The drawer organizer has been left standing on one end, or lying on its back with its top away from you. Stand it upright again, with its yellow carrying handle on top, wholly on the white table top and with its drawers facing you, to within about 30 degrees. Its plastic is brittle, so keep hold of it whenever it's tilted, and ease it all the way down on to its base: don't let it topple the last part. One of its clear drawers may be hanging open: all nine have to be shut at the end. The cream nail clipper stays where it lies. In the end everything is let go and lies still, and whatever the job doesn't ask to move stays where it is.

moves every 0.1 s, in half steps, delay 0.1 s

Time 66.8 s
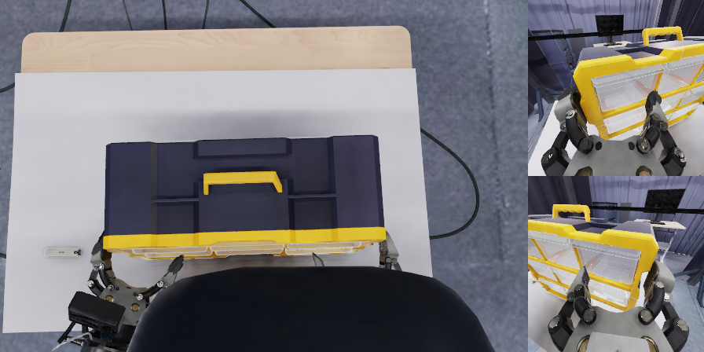C581 R529717264465492593594496535100e612679175 L457717262530492595595504470101e400668158

R483500489500494502500 L523496488500506498500
R485500489500494502500 L525496490500508496500
R485498489500494502500 L525496490500508496500
R483498489498494502500 L525496490500508496500
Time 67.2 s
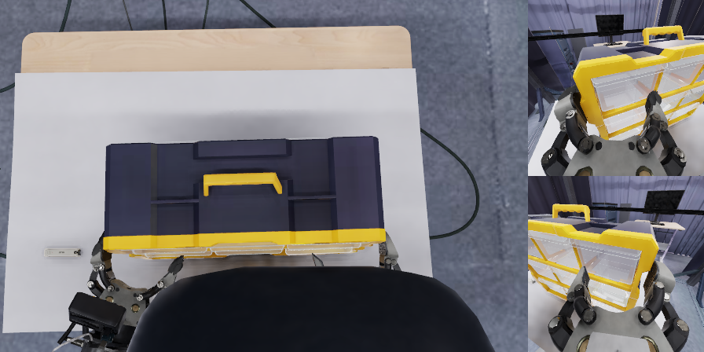C581 R529717264464492593593495535100e612679175 L457717262530492595595504470101e400668157

R483498491498494502500 L523496490500506498500
R483498491500494502500 L523496490500506498500
R483498489500494504500 L525496490500506496500
R483498489500494504500 L525496490500506496500
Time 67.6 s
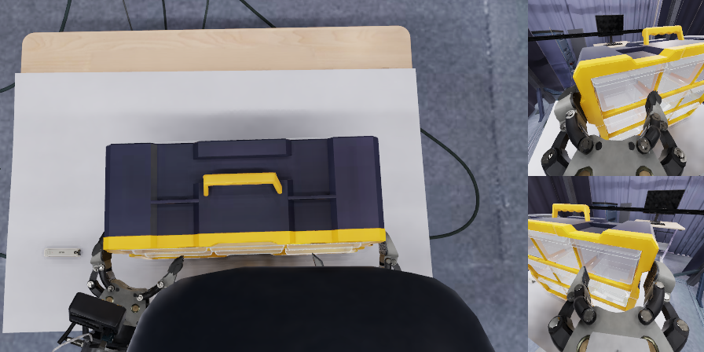C581 R529717264464492593593495535100e612679175 L457717262530492595595504470101e400668157

R485498491498494502500 L525494490500508498500
R485498491498494502500 L523494492500508498500
R483498491 L523494492500508498500
R483498491 L525494492500506496500
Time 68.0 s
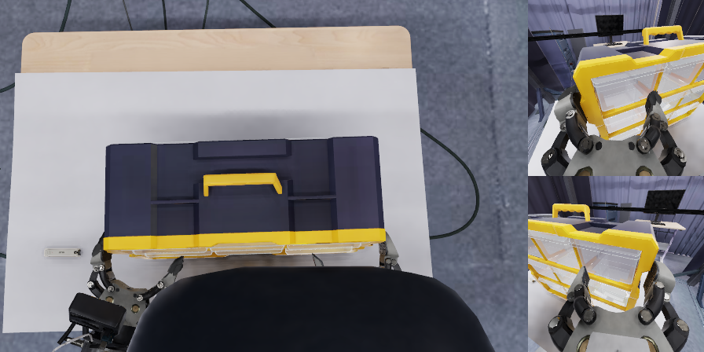C581 R529717264464492593593495536100e612679175 L457717262531492595595505470101e400668157

R483498489 L525494492500506496500
R483498487 L523496488500506496500
R483500485 L523498486500508498500
R483500483 L523498484500508498500
R483500483 L523498484500506496500
R493500485 L513496485500506496500
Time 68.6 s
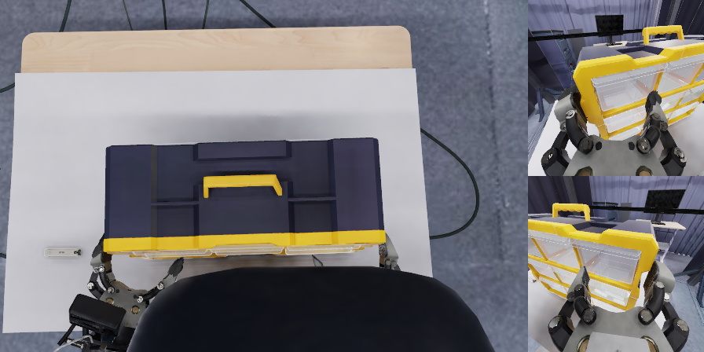C581 R529717263464492593593495536100e612678175 L457718261531492595595505470101e400668157

R503498488 L505496488500506496500
R511498491500496502515 L497494492500506498515
R518496495502498502516 L488494495500504500516
R521496492500500500518 L481496490500502500518
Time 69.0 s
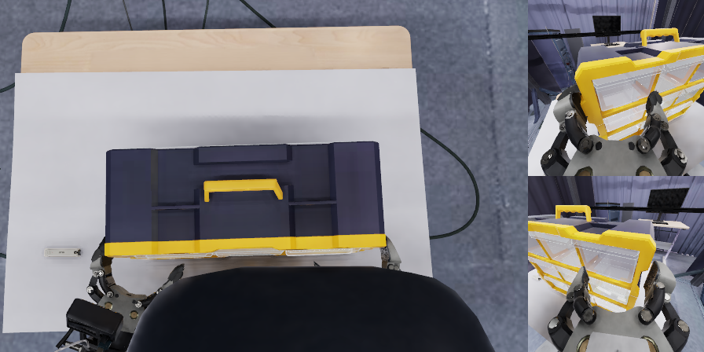C581 R531717261462491592592497538112e614676174 L457717259533491594594503467112e399666157

R517496485500500498509 L481496482500500500508
R514492471500500500505 L486494471
R513490465 L489490465
R509492467 L491492467
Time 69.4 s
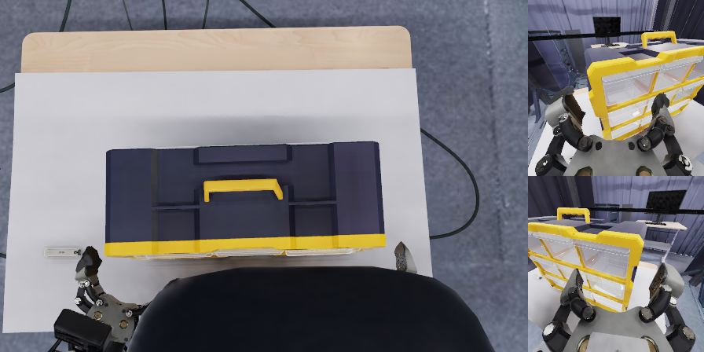C581 R534716256462491592593497538119e616673174 L454716254534491594594503466120e397663156

R506492474 L492494473
R506494480 L494496477
R503494484 L495496482
R503496486e499488484 L497496486
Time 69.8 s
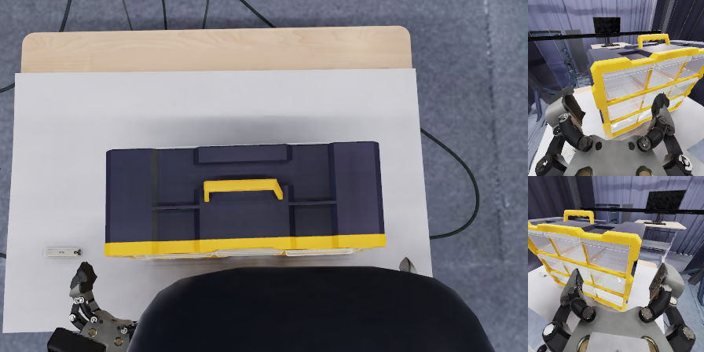C581 R535715252462492592593497538119e617670172 L453714250534491594594503467120e396659154

R503494486e497488484 L497496488
R505496486 L495496486
R503494486 L495496486
R503496490 L497498490
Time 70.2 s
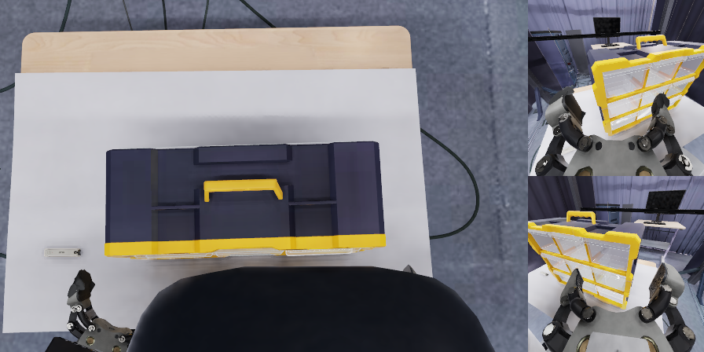C581 R536714249462492592593497538119e617668170 L453714247534491594594503467120e396657154

R500498496
hold
hold
hold
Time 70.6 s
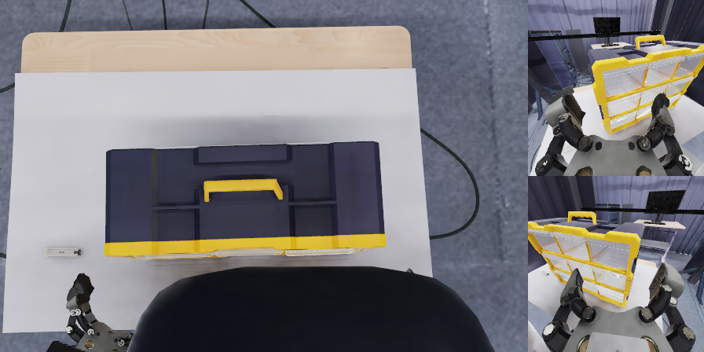C581 R536714249462492592593497538119e617668170 L453714247533491594594503467120e396656153

hold
hold
hold
hold
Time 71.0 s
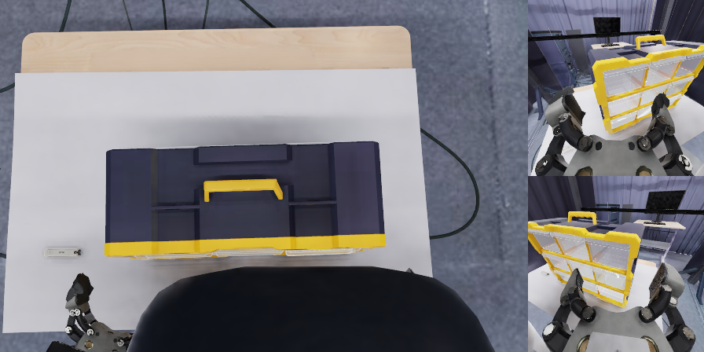C581 R536714249462492592593497538119e617668170 L453714247533491594594503467120e396656153

hold
hold
hold
hold
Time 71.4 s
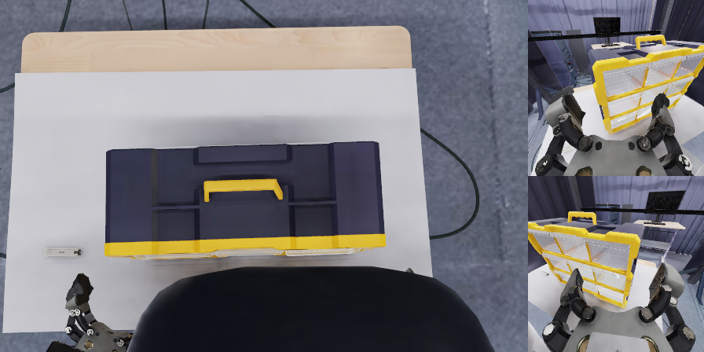C581 R536714249462492592593497538119e617668170 L453713247533491594594503467120e396656153

hold
hold
hold
hold
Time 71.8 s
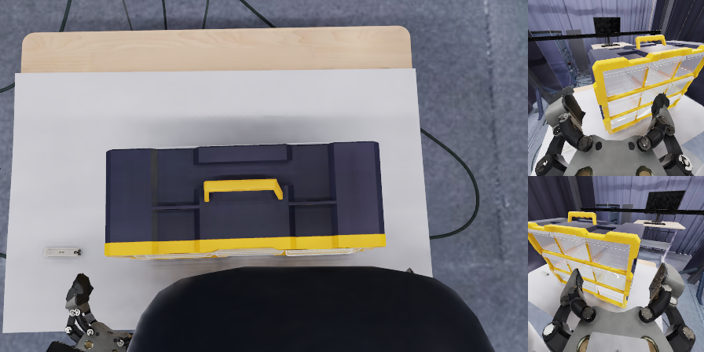C581 R536714249462492592593497538119e617668170 L453713247533491594594503467120e396656153

done
